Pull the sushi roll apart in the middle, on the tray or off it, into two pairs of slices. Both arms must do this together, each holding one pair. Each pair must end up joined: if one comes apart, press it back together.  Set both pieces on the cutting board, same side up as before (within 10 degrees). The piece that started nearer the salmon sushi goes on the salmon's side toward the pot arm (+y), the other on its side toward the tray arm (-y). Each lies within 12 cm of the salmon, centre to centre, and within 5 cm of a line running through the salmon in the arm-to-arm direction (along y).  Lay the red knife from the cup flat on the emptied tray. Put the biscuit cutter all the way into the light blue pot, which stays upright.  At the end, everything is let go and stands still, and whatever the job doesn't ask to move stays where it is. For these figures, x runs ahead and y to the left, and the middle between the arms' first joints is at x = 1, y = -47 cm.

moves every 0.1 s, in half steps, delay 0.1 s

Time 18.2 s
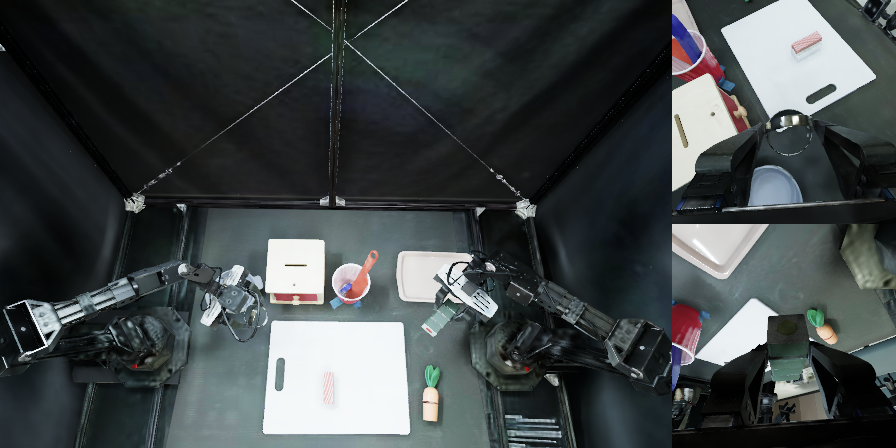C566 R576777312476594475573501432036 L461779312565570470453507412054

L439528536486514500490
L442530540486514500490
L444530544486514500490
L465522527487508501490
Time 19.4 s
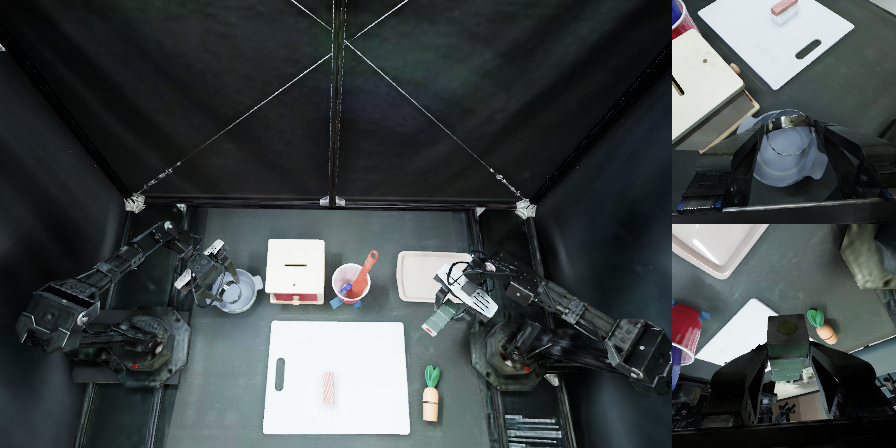C566 R576777312476594475573501432036 L444787328559567455436505423053

L495510518490502501490
L495510518490502501490
L493510517491502499490
L494508516491502499490
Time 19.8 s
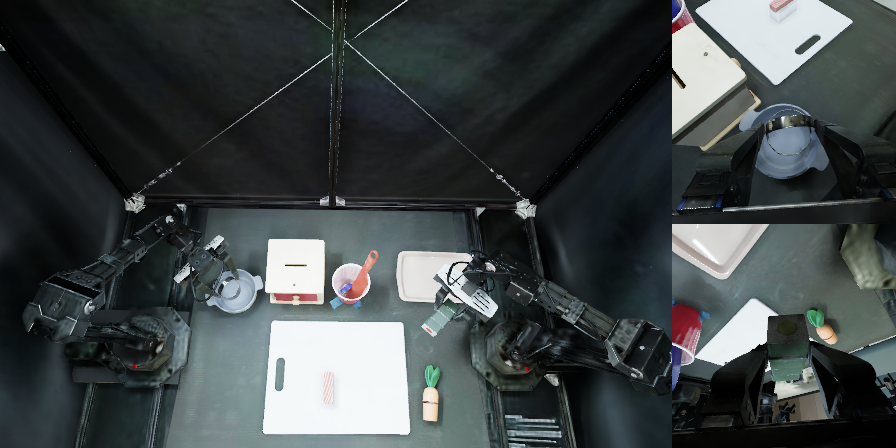C566 R576777312476594475573501432036 L443788330558567453434504425053

L498506511491500499490
L500504507491500499490
L501504503493500500490
L501504503493498500490
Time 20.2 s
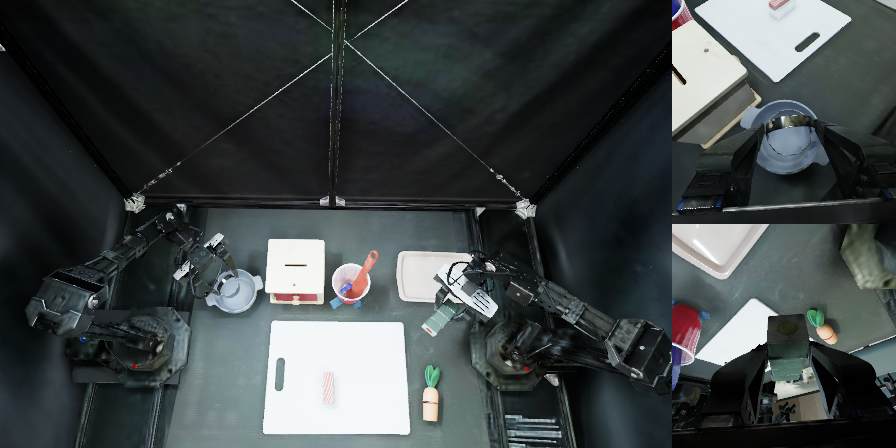C566 R576777312476594475573501432036 L442788331557566452434504425053

L502504501491498499490
L501502503491498499490
hold
hold
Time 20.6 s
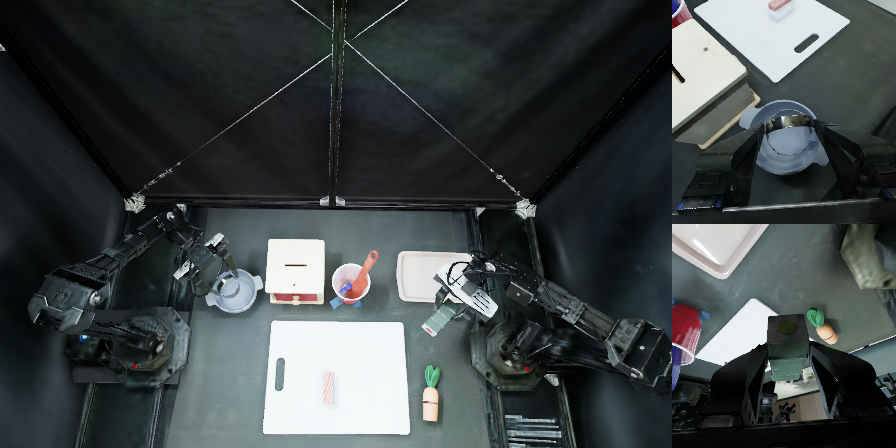C566 R576777312476594475573501432036 L442788332558565451434502425053

hold
hold
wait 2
L509534501
L519596501
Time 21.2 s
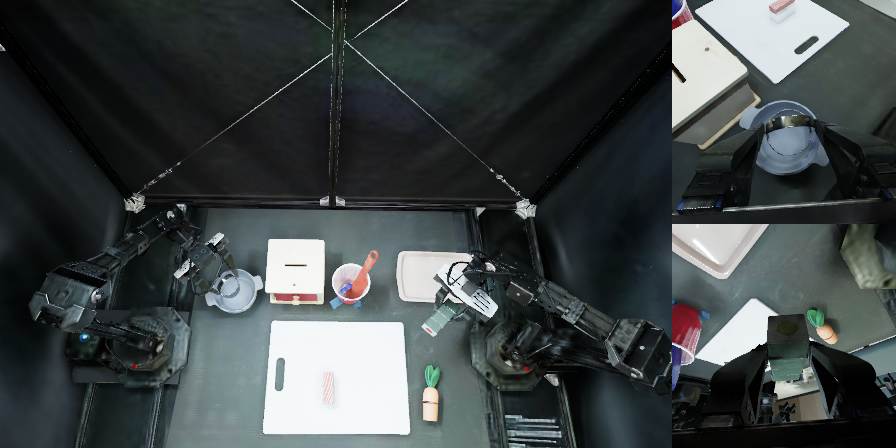C566 R576777312476594475573501432036 L443790332558564450434502425053

L518620491
L509582482
L501534484
L498510484
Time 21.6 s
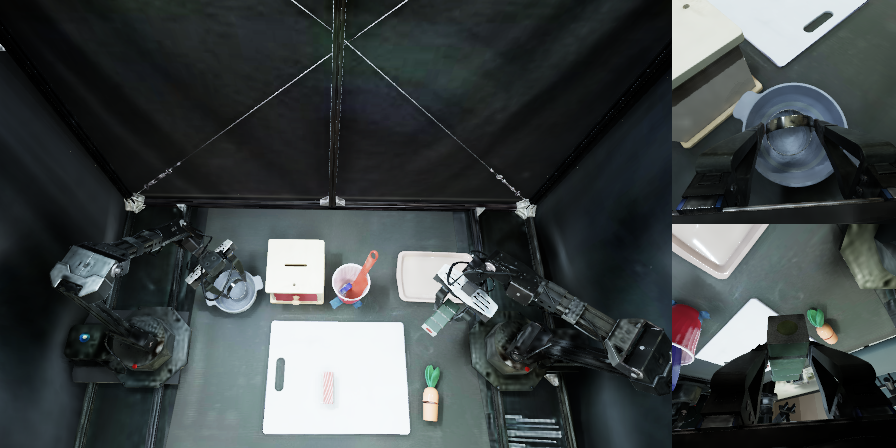C566 R576777312476594475573501432036 L445804334559565452435503424053

L498506484
L497506483
L496504485
L499504487
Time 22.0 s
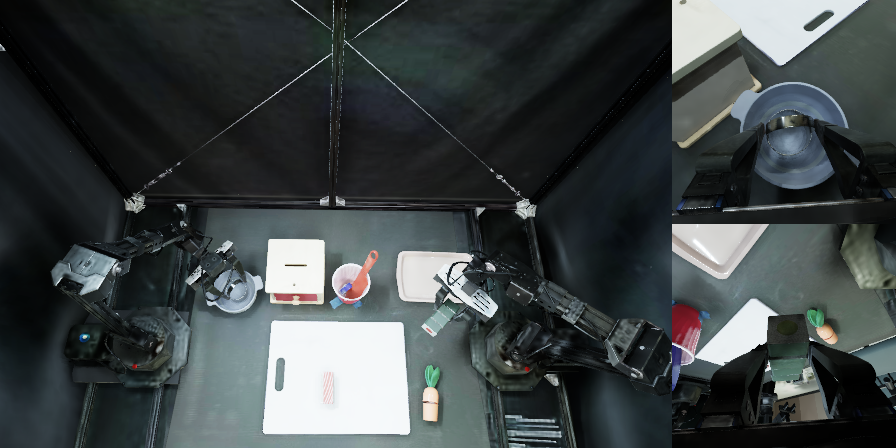C566 R576777312476594475573501432036 L445804333559564451435502424053

L500502493
L498500496
L498500499
hold
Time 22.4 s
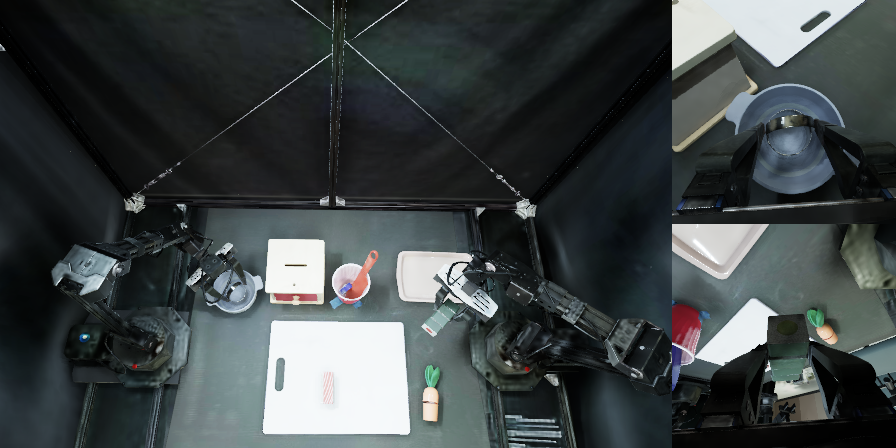C566 R576777312476594475573501432036 L445805332558565450434501425053

hold
R489498502
R465498505501500498490
R430496508
R389498500503496499490
R355504487504494501490
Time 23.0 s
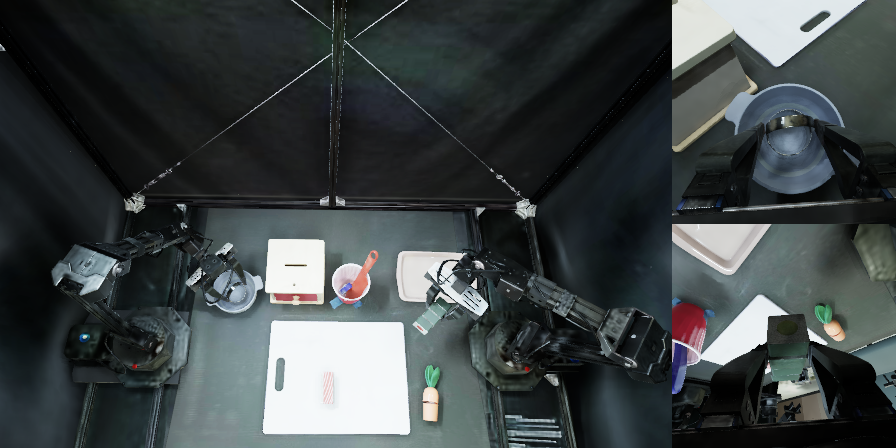C566 R566777313478594475572499431036 L445805332558565450434501425053

R327518463504494501490
R311530433503494502490
R308544402502494504490
R320556374501494506490
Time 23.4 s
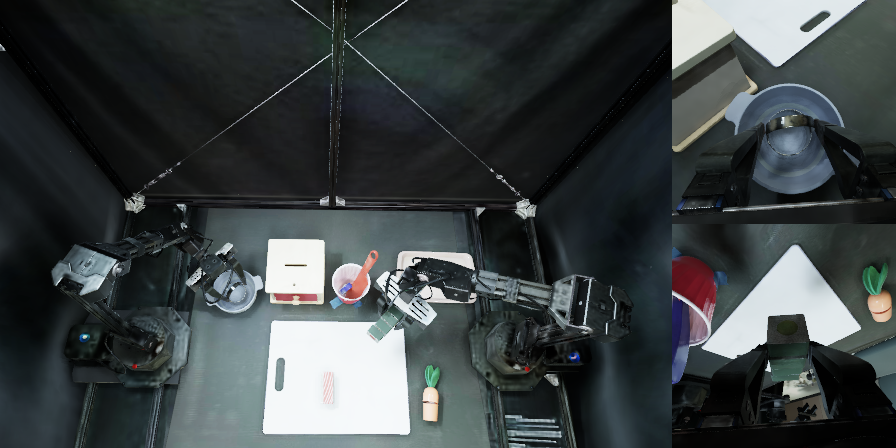C566 R534783304480595475573498432036 L445805332558565450434501425053

R344560356500492507490
R374556358500494507490
R409546377500494507490
R442524415500496507490
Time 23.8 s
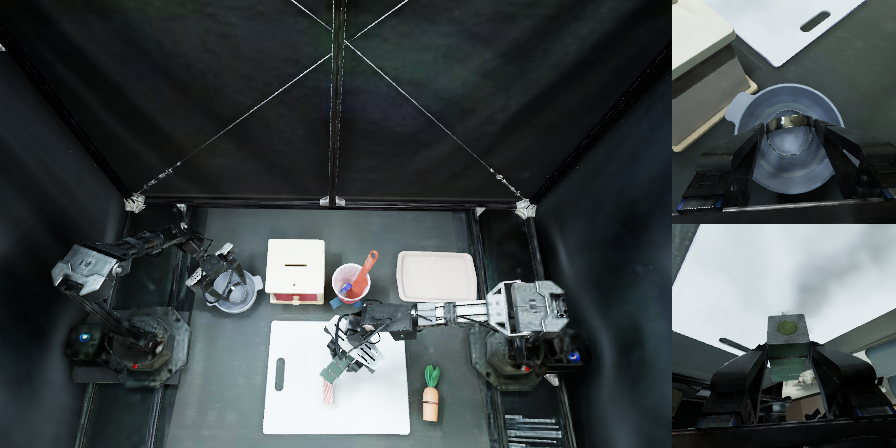C566 R511796280480594474575498434036 L445805332558565450434501425053

R470502458500498507490
R486488488
R491484499
R494482498
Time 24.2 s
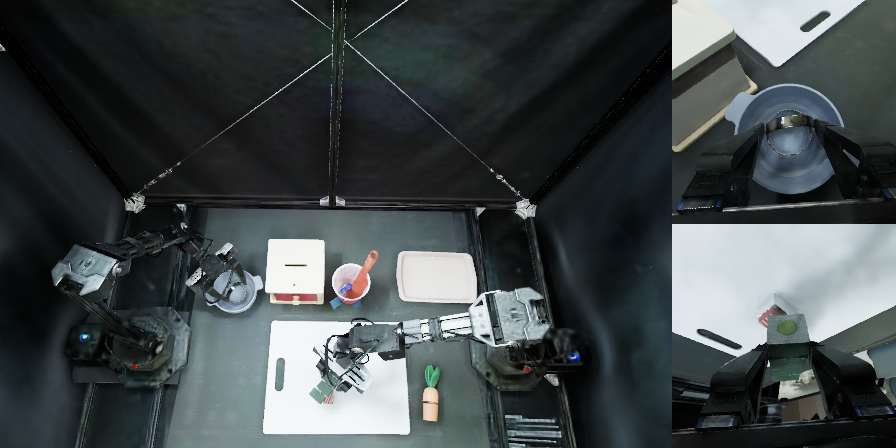C566 R508799274479594474576498435036 L445805332558565450434501425053

R493480500
R494484501
R496484499
R496486499
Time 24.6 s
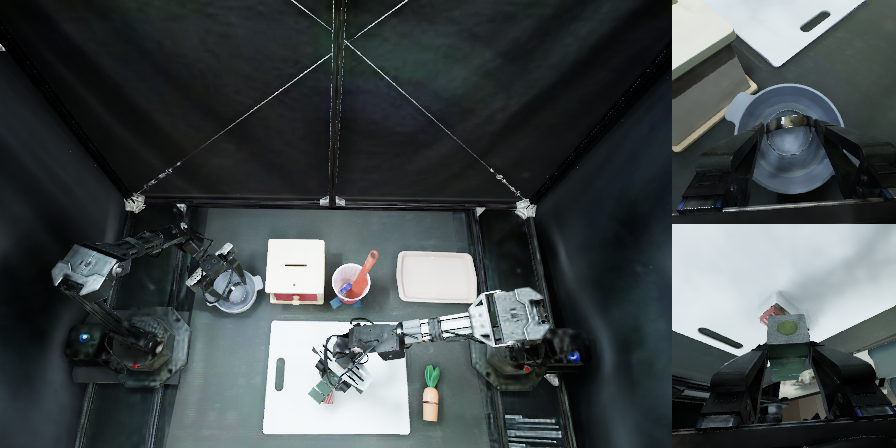C566 R508798275479594474575499434036 L445805332558565450434501425053

R498490499
R500492500
hold
hold
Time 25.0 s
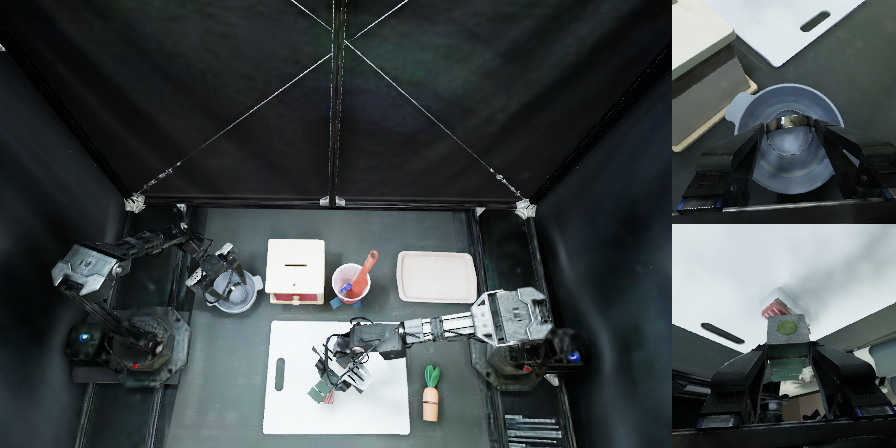C566 R507796275477594474575500434036 L445805332558565450434501425053

hold
hold
L500500500500500500514
L500500500500500500508
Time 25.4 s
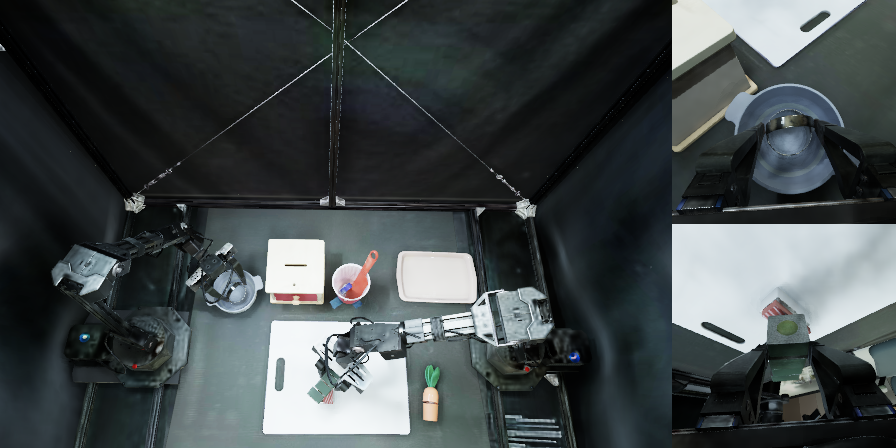C566 R507796275477594474575500434036 L445805332558565450434501425054

L500500500500500500506
hold
hold
hold
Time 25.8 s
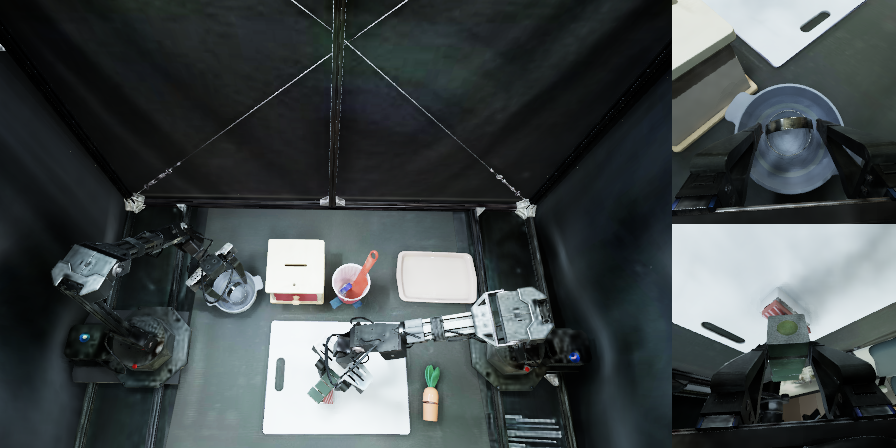C566 R507796275477594474575500434036 L445805332558564450434501425059

L501478506
L501458510
L502434511
L502422511
L503430495510506499500
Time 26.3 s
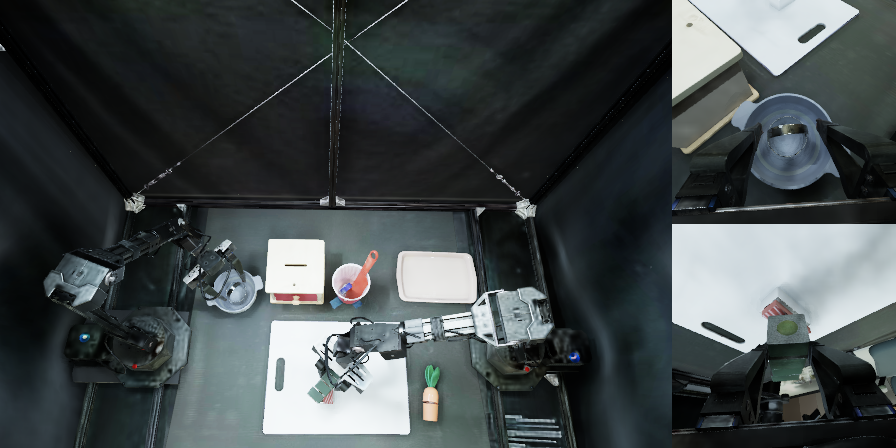C566 R507796275477594474575500434036 L445795331558564449434500425059

L507442478517514500500
L513456456524524500500
L517462442529530500500
L521474437529532503500
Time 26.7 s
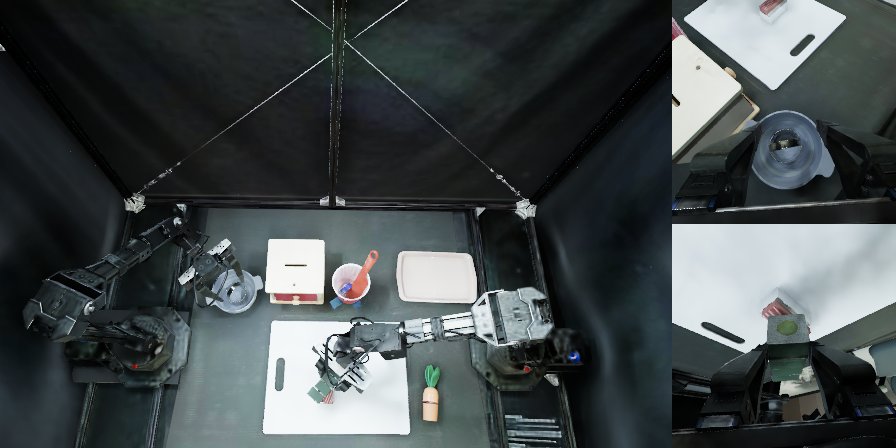C566 R507796275477594474575500434036 L446786325552570451425509434059

L525482437529534503500
L531486444529534503500
L533486447531534501500
L538486454532532502500
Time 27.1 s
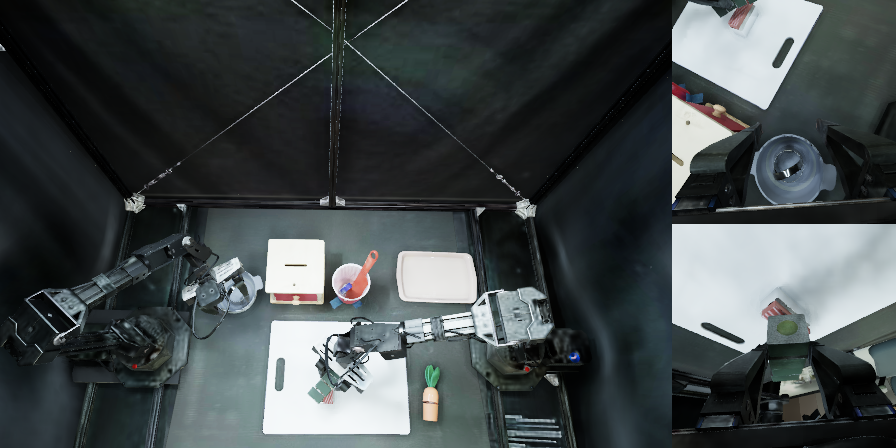C566 R507796275477594474575500434036 L450783313540580454413517454059

L544484460533532501500
L550484461533534498500
L552484462533534498500
L553482464533534498500
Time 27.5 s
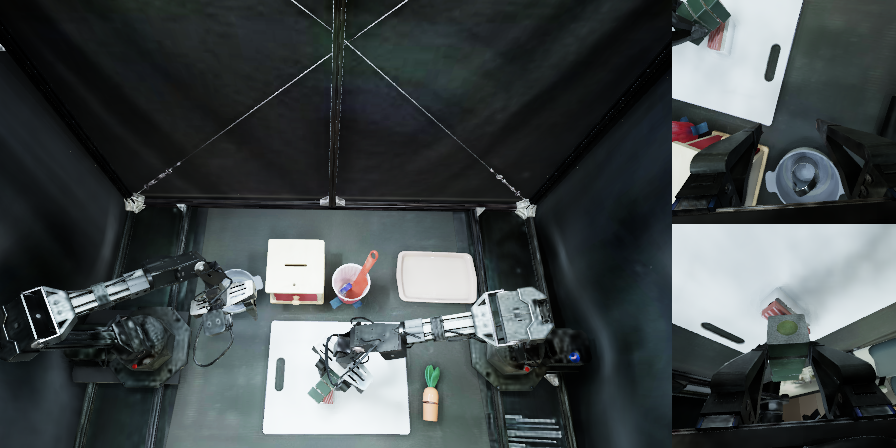C566 R507796275477594474575500434036 L457781304529588463405522478059

L555484462533534498500
L555486462534534499500
L557486461533532498500
L560488458532534500500
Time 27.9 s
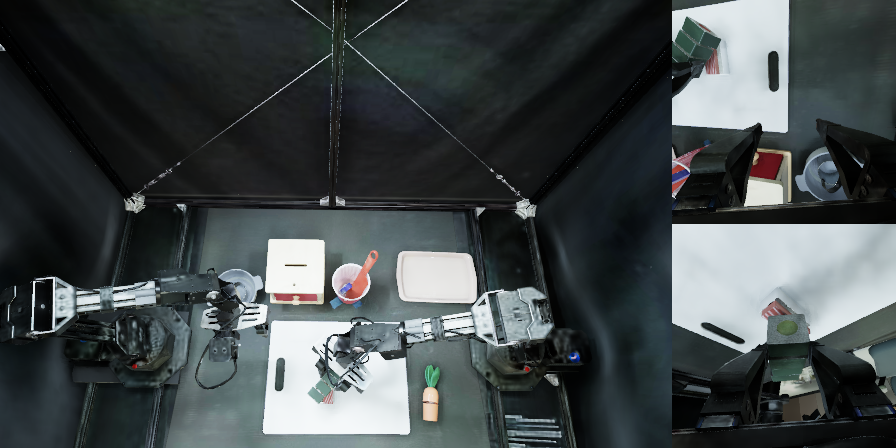C566 R507796275477594474575500434036 L464779296521594475403523503059

L560492458532532500500
L565494457530532498500
L566498455527530499500
L569502455526528498500
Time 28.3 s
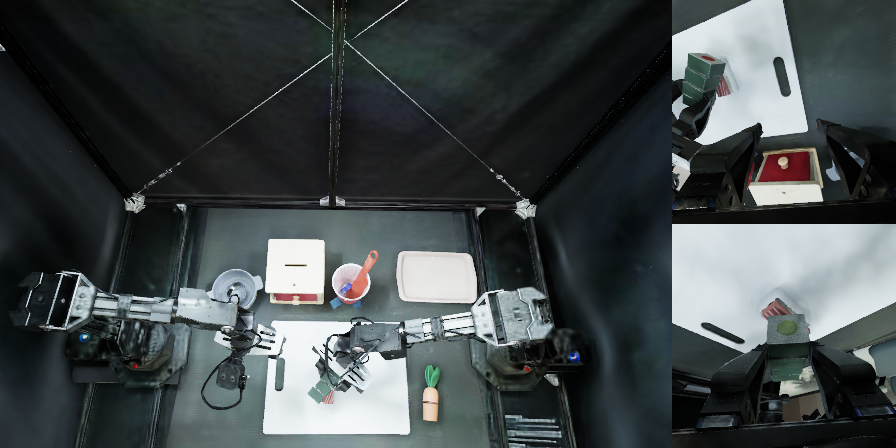C566 R507796275477594474575500434036 L472779288516598488405519527059

L571504451524526497500
L574508451524526497500
L575508449524524497500
L575510449523524498500
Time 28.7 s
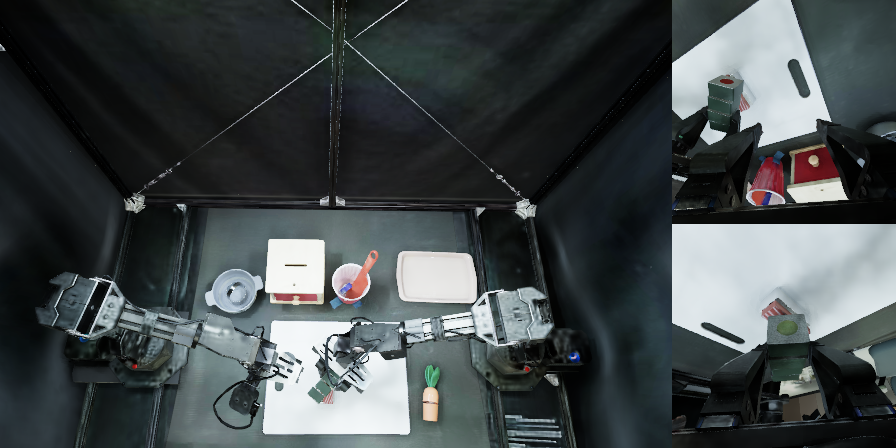C566 R507796275477594474575500434036 L482782280514599500411512544059

L571508451521524497500
L554502466515518496500
L548500472512516496500
L545500472512514496500
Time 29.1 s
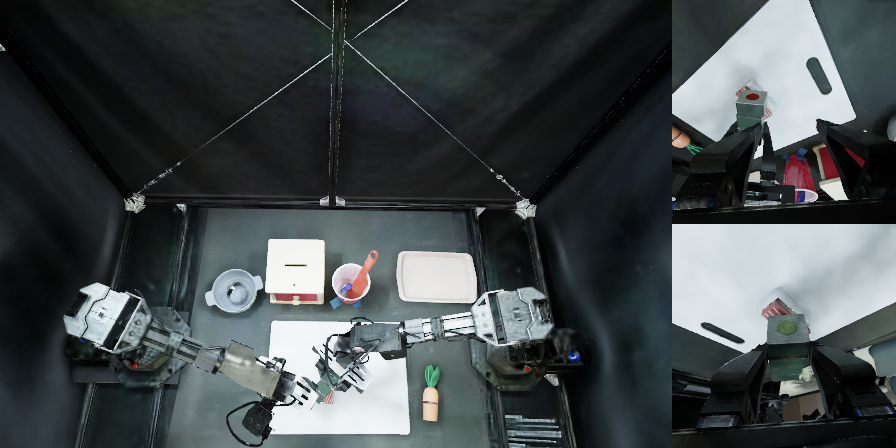C566 R507796275477594474575500434036 L490784273513599509417506555059

L543500476512514496500
L536498476509512497500
L532496481508510496500
L530496484505508496500
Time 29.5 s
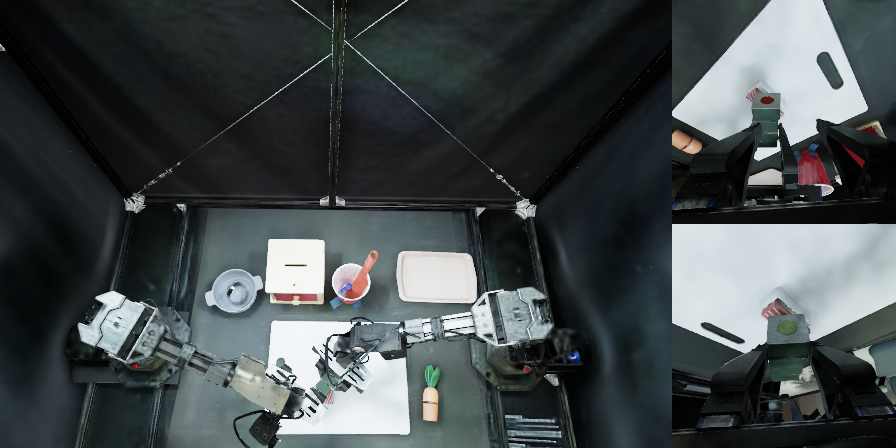C566 R507796275477594474575500434036 L495785270513598515421502561059

L530494484503508495500
L527494485503506495500
L526494483503506495500
L527494485503506495500
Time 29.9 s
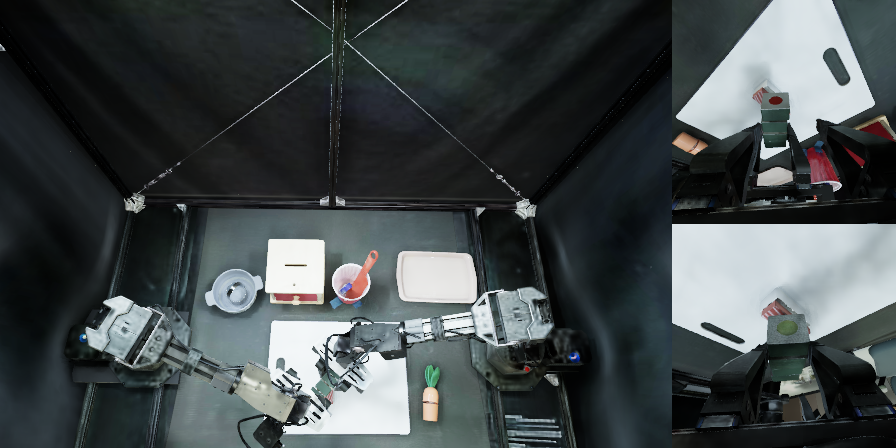C566 R507796275477594474575500434036 L497786268514598517423500563059

L524494485503506495500
L518492491501504496500
L516490491
L515490496
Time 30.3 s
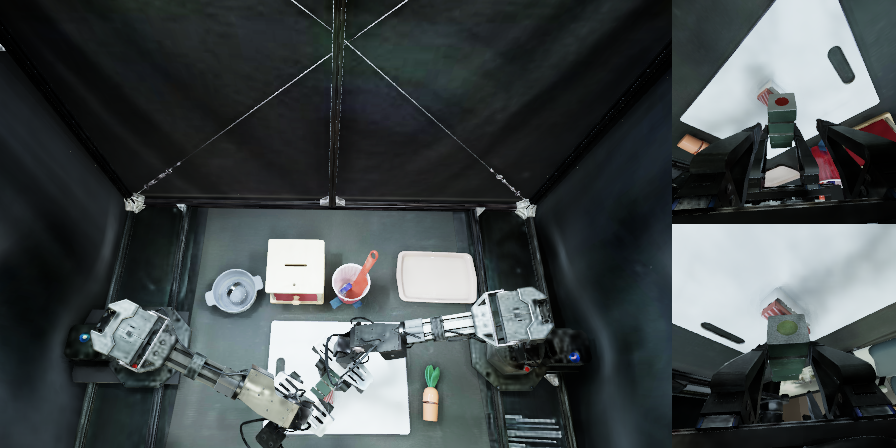C566 R507796275477594474575500434036 L498786267514597518424499565059

L515490496
L513492495
L515492496
L511494498
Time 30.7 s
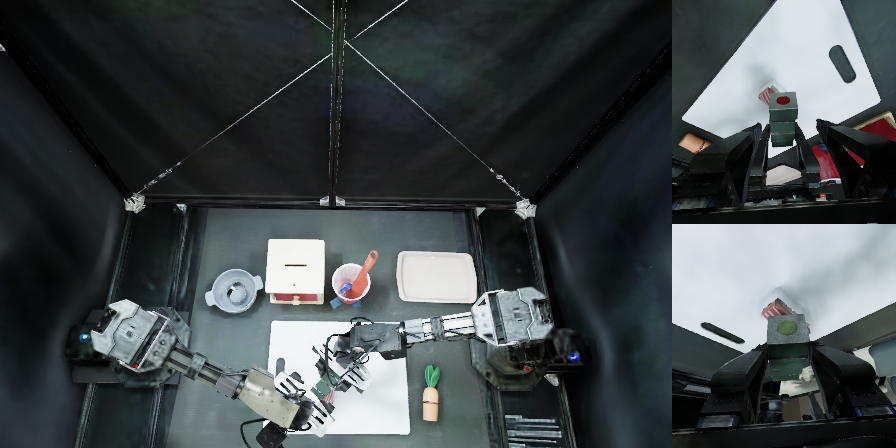C566 R507796275477594474575500434036 L499785267515597517424500565059

L507496497
L504496501
hold
hold
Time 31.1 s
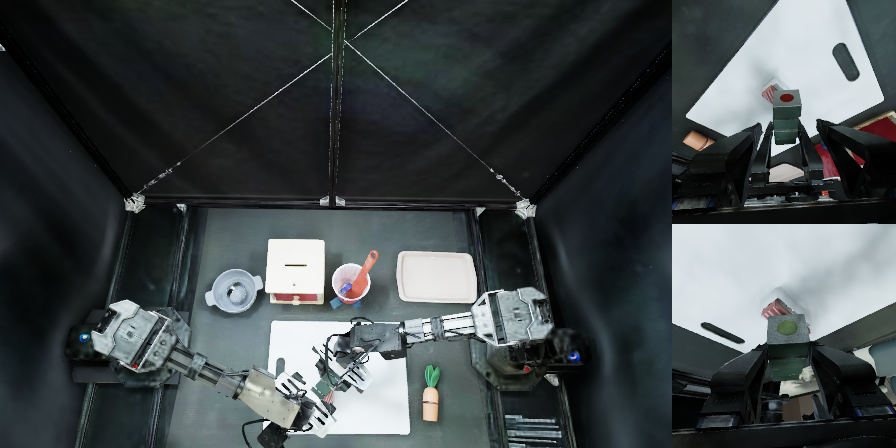C566 R507796275477594474575500434036 L500785267516597517424501565059

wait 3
L509514511
L516528523499500502500
L520530528
L515530527
L509530518
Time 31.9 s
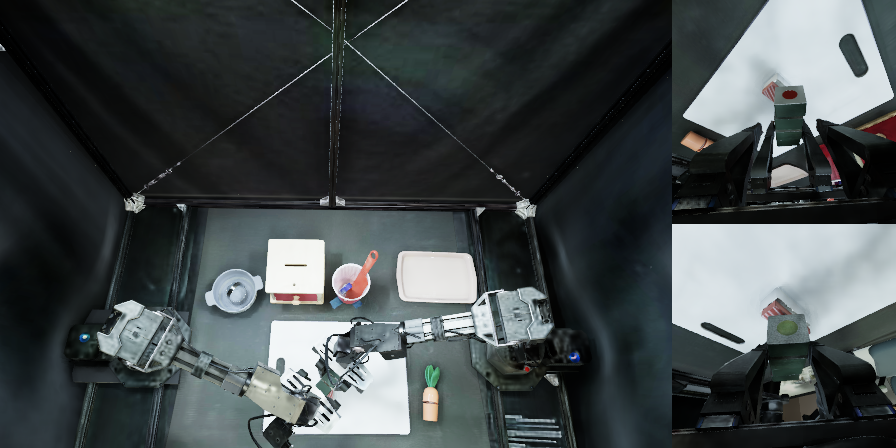C566 R507796275477594474575500434036 L503789270516597517425501566059

L505528511
L502526511
L501524513
L498524513
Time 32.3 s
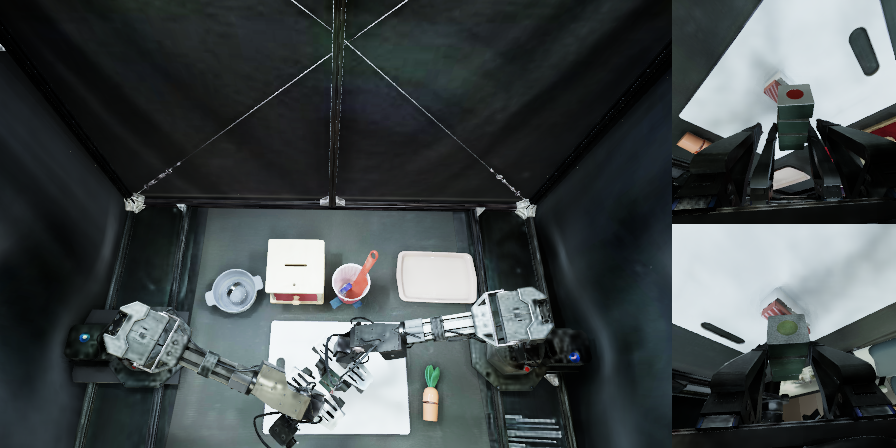C566 R507796275477594474575500434036 L505792270517597516425502566059

L497524515
L497524512
L495520511
L493514510
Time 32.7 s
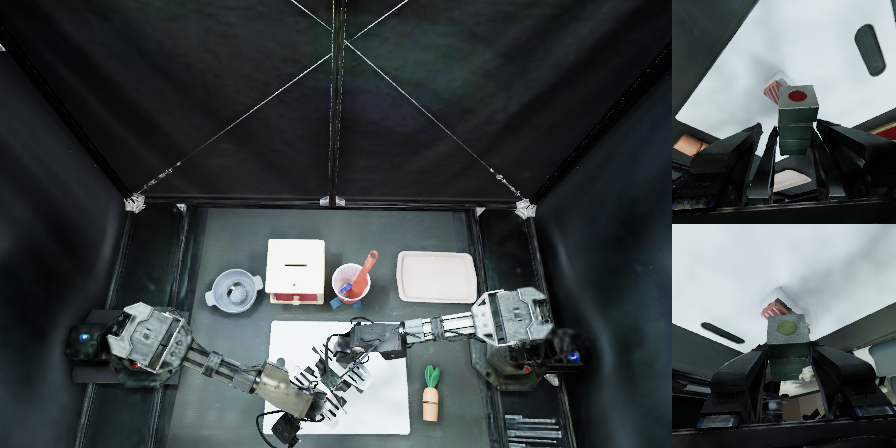C566 R507796275477594474575500434036 L506794271517597516425502566059

L493510510
L492508509
L492508509
L492508509
L493506507
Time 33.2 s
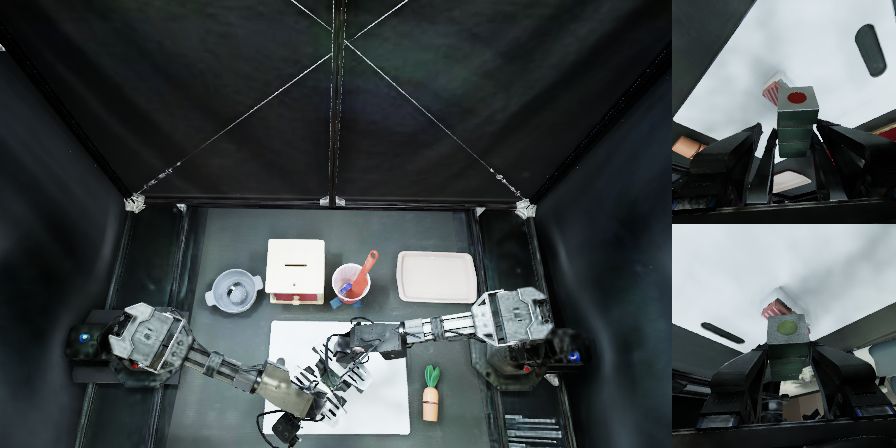C566 R507796275477594474575500434036 L506795271516597516424501566059

L497504505
hold
hold
hold
L500500500499500502460
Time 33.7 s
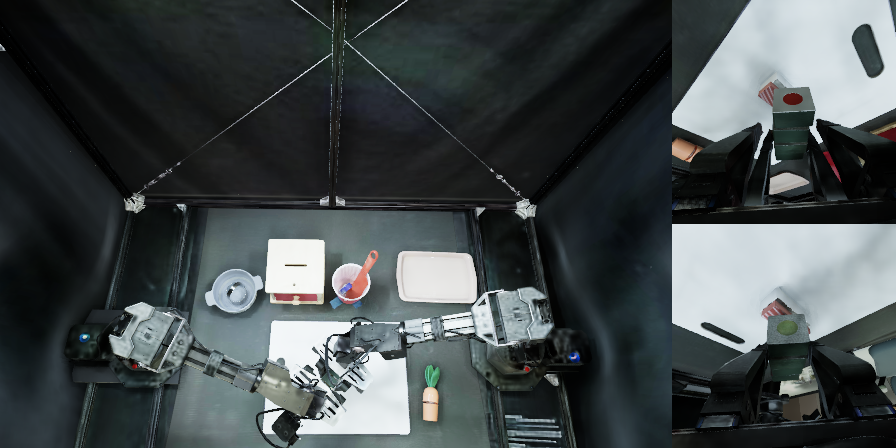C566 R507796275477594474575500434036 L505796272516597517424501565059

L499502502499500502460
L500500500500500500460
L501498498500500500464
L501498498500500500464
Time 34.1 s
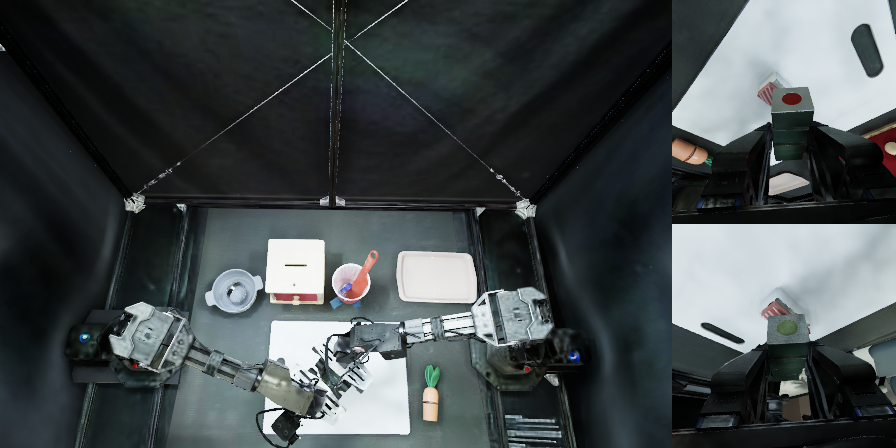C566 R507796275477594474575500434036 L505796272515597517424501565036

L501500498500500500464
R504500505 L494500491
R509502511 L488500485
R517500511 L477500487
R525502510 L466502489
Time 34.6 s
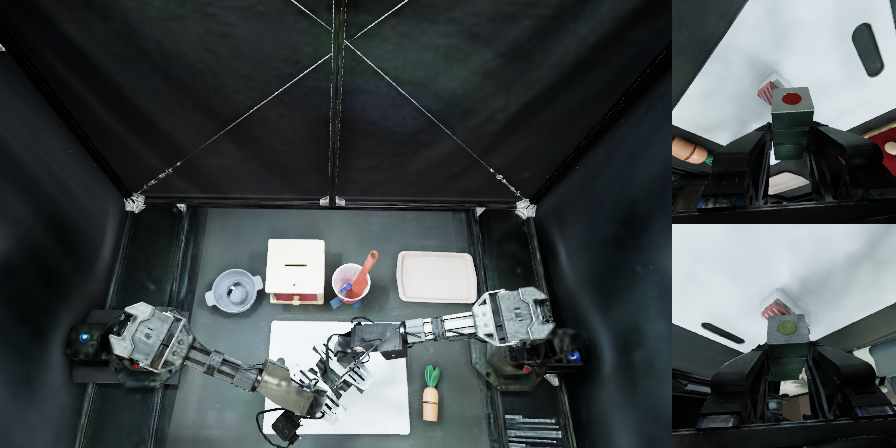C566 R508797275477594474575501434036 L505796272516597517424501565036

R530502506 L456502490
R522502500 L471492493
R524504497 L475490498
R526506493 L472494503
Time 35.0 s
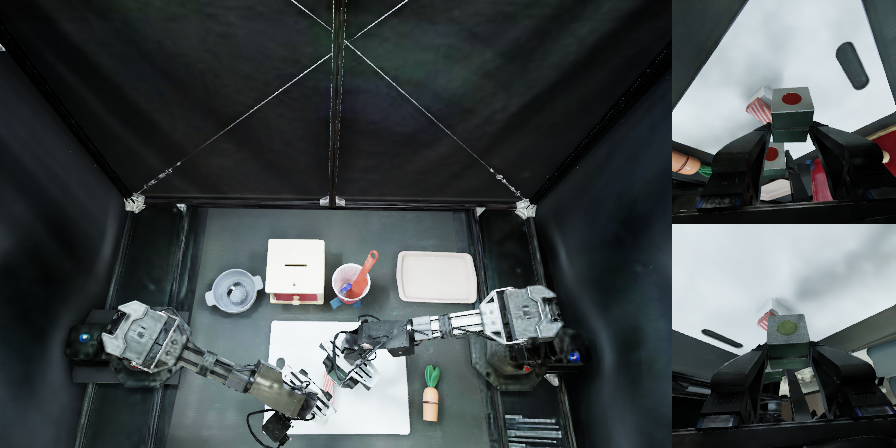C566 R512797276477594474575500434036 L499798272513598517424499565036

R529506488 L470494502
R532508485 L469496503
R525506488 L478494500
R522508488 L484504499
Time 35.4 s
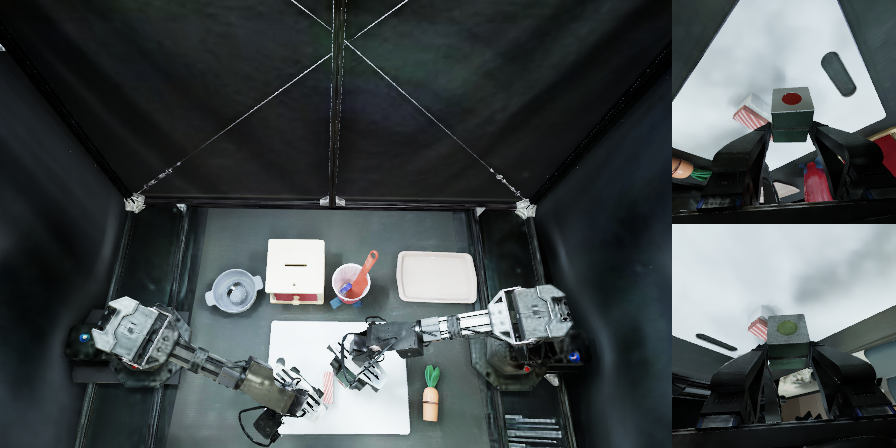C566 R517797275477594474575500434036 L494800273513598517424499565036

R521512490 L488512497
R522516488 L489518498
R522516488 L492518497
R519514489 L492518497
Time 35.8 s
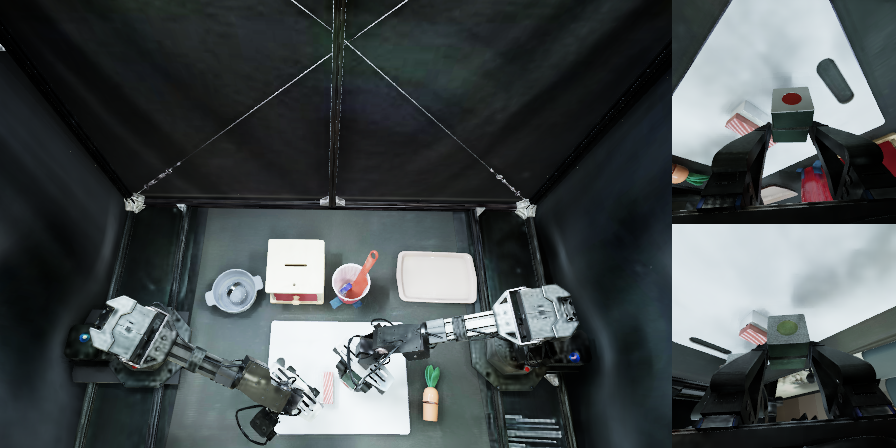C566 R520799274477594474575501434036 L492803274514598517424500565036

R514518493 L492516497
R512522493 L493518496
R508524496 L493518496
R509526494 L493518496
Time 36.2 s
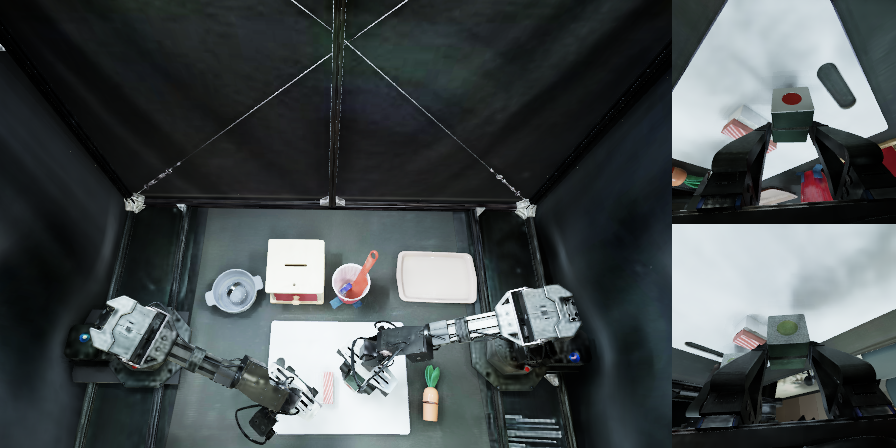C566 R521800274476594474575501433036 L492805274515597516424501565036

R509528494 L492518497
R509530494 L493518496
R509530494 L495516497
R511530495 L492516497
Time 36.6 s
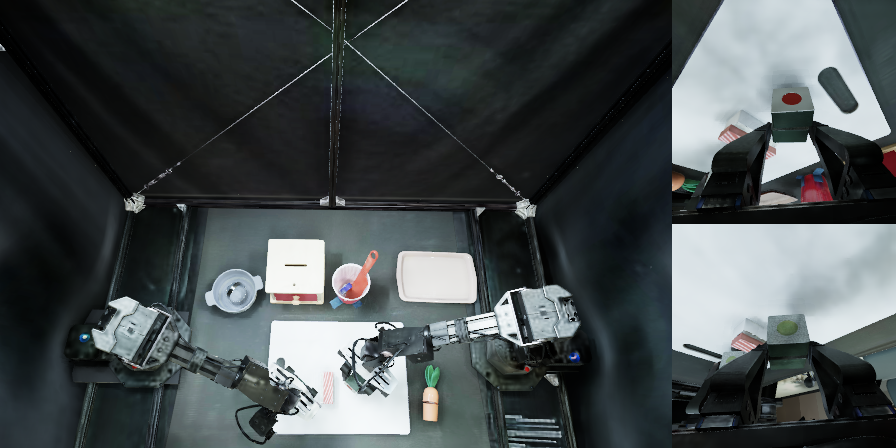C566 R522802273475593474575501433036 L492807274515597516424501565036

R511526495 L493512496
R511524495 L495508497
R511526495501496496490 L495506497
R511528495 L495506497
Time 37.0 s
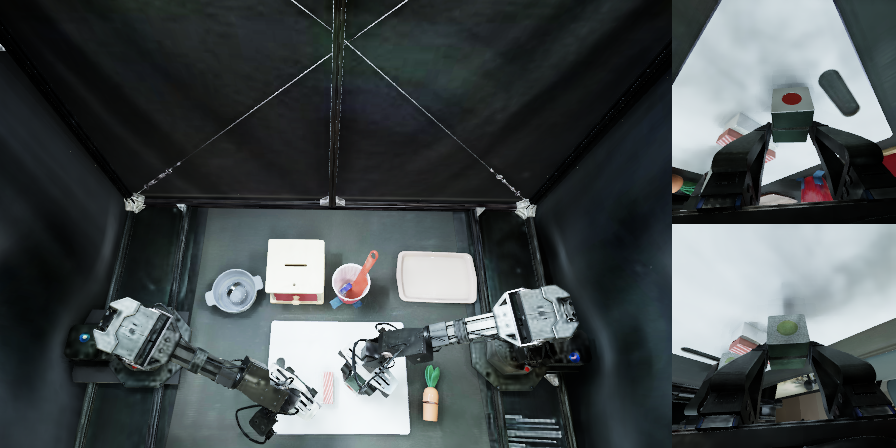C566 R522804273475593474575501434036 L491808274515597516424501565036

R509528494 L495506497
R508528496 L495504497
R509528497 L496504495
R509528497 L497502498
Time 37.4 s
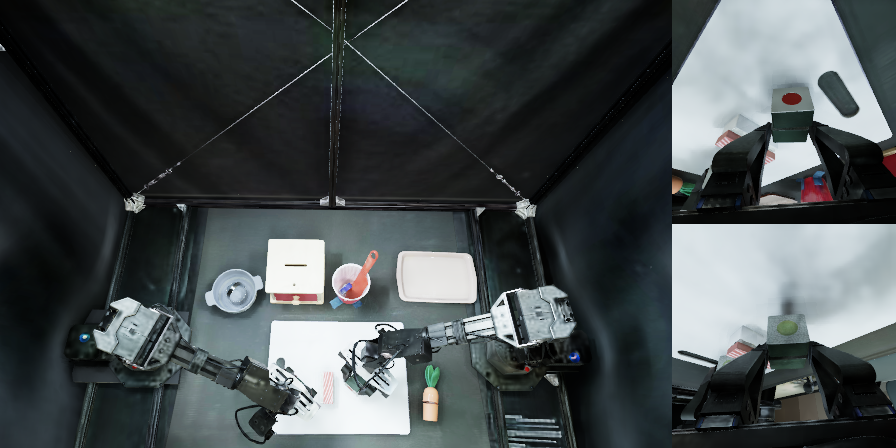C566 R522806273475593474575501434036 L491809274515597517424501565036

R509526497
R512528496
R511526495
R511524495
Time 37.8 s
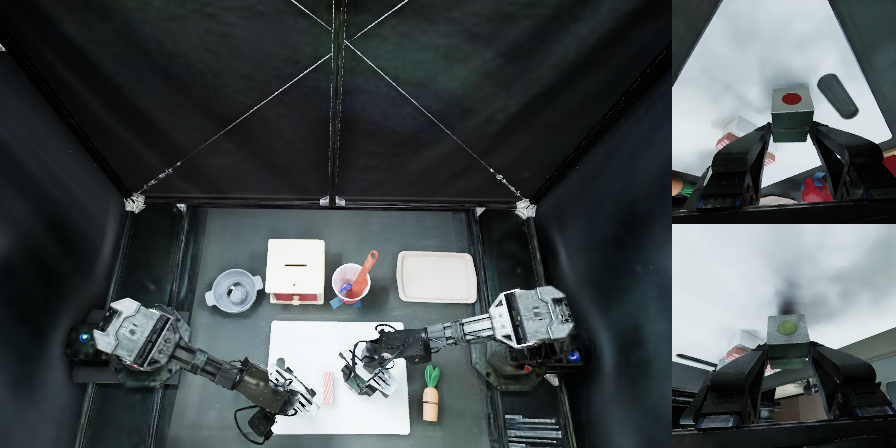C566 R522807273475593474575501434036 L491809274515597517424501565036

R508520496
R508518496
R509518497
R508516496
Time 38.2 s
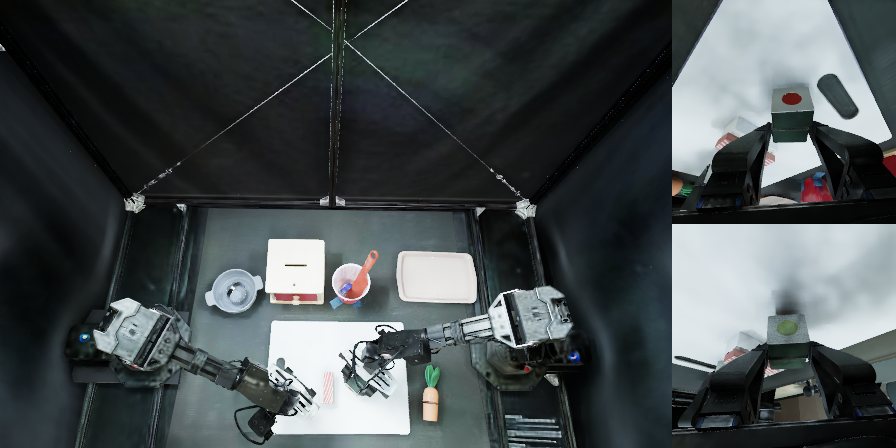C566 R523808273476593474575501434036 L491809274515597517424501565036

R507514497
R504508498
R503504499
hold
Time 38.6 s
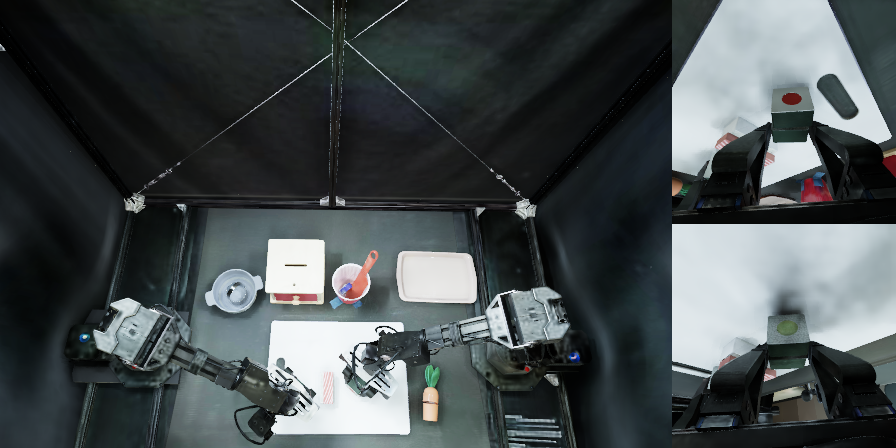C566 R524810272477594474576500435036 L491809274515597517424500565036

hold
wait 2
R500500500500500500519 L501498498500500500521
R500500500500500500519 L501500498500500500521
R500500500500500500517 L501500498500500500518
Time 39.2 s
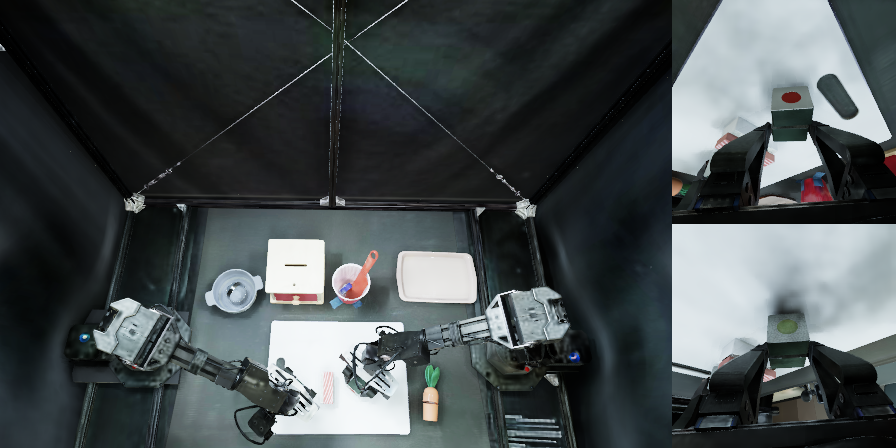C566 R524810272477594474576500435052 L491809274515597517424500565053

hold
hold
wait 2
R500480500 L506478499
R501458503 L510458499
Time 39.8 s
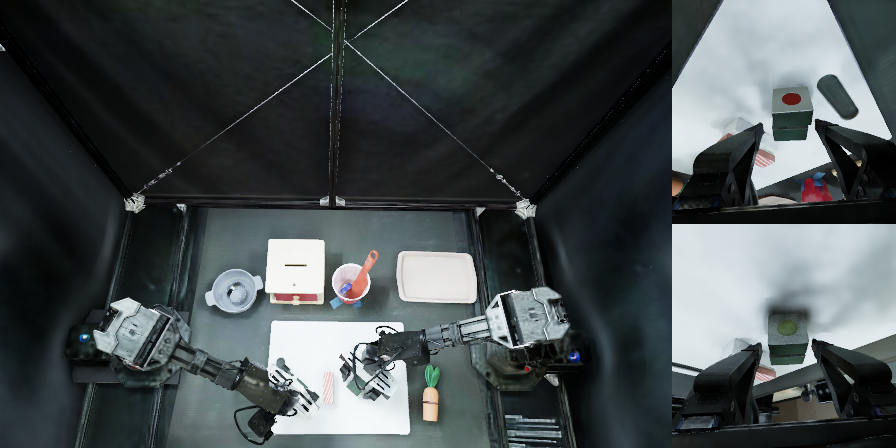C566 R524810272478594474576500435054 L490809274514597517424500565056

R503434524507502493500 L511434498
R502416547514502490500 L511418498
R508416578526502483500 L508414498
R511418602531502480500 L508414498
